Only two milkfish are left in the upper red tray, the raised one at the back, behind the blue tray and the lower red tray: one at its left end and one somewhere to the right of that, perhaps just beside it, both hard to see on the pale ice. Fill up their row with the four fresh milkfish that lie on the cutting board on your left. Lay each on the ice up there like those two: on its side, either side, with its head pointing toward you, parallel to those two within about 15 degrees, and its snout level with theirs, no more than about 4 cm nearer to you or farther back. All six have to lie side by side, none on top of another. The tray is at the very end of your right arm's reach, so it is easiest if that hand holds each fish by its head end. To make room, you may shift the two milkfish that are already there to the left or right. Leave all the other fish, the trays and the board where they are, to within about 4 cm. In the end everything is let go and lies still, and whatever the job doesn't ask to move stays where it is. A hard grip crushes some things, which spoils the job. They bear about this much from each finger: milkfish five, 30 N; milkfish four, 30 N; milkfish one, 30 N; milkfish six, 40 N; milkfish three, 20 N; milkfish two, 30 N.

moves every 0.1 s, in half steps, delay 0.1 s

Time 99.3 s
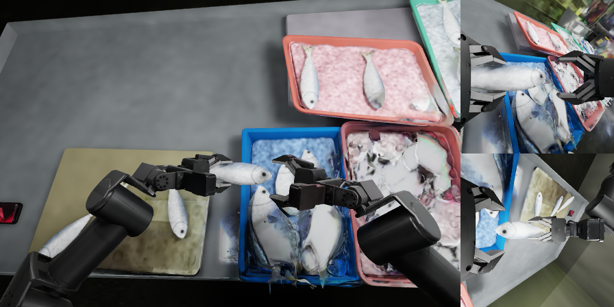C564 R507685318425551541512450586079e602682235 L480695327569567529488549414054e388667245

L503498501
hold
hold
L502496499
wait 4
R481514512
R461528521
R452536525
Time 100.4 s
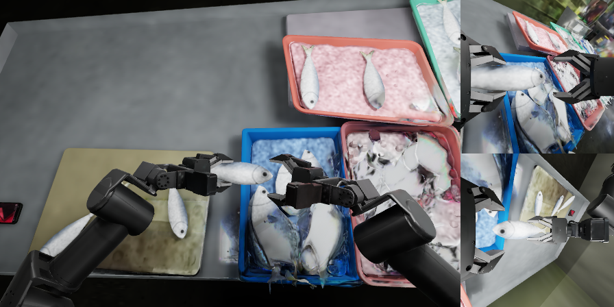C564 R504687320425551541512449585079e600683236 L481695328569567529487550414054e389667246

R451536527498500501500
R461530521
R472520515
R485512510
R491504505
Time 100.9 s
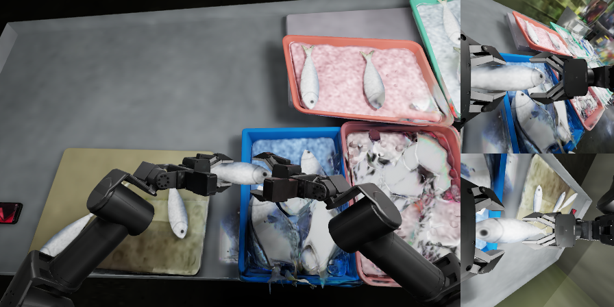C564 R495694325425552541512450586079e592686241 L481695328569567529487550414054e389667246

R497500503500500500466
R501500502500500500466
R500500500500500500477
R500500500501502502493
R500500500501502502494
